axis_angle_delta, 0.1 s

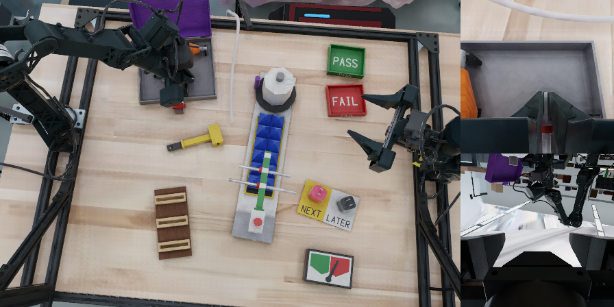R 56 -224 193, 32 95 3, -94 32 -8, 80. L 191 166 26, 10 -58 -81, -99 -16 0, 6. Camera -258 27 964, 26 2 -97, 8 -100 0

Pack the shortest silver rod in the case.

right position: 0.0 0.0 0.0; rotation: -0.15 0.42 0.90 0.1
left position: 0.0 0.0 0.1; rotation: -0.52 0.85 -0.08 0.5; gripper: 2.1
